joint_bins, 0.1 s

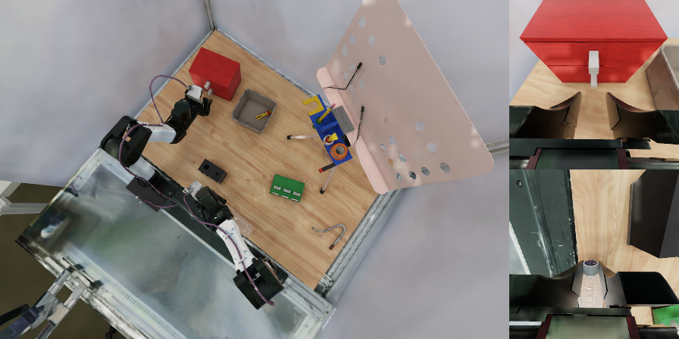R joints 74 94 54 -21 -8 -14, 86 39 38, 0 50 -86, 100 -1 -1, 29. L joints 3 101 31 53 -8 -2, 432 352 62, 94 19 -28, 20 -98 0, 50. Camera 170 -107 1087, 13 8 -99, 60 -80 1

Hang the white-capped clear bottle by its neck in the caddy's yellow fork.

127 122 132 121 128 128 0 127 122 123 128 129 127 230
